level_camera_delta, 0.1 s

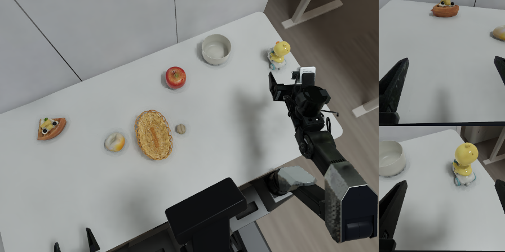R 297 712 393, -4 31 95, 100 1 4, 92. L -332 808 -80, -41 11 90, 90 -11 42, 92. Camera 901, 0 95 31, 100 0 0

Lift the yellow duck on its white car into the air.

R518528556488510500500
